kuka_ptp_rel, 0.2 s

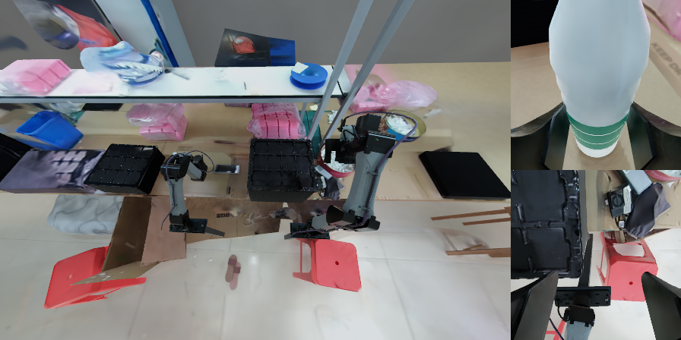R joints -14 87 114 -90 -6 -12, 272 -408 1168, 46 -2 -89, -2 -100 1, 87. L joints -3 137 50 75 -72 -13, 420 489 854, 35 94 -6, 94 -34 4, 56. Camera -83 -80 1740, 46 5 -88, 5 -100 -4

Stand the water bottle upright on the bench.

R: GRIP(86.9)
L: PTP_REL {A1 -0.38, A2 -0.41, A3 1.08, A4 -1.21, A5 -0.42, A6 -0.28}
L: GRIP(14.6)
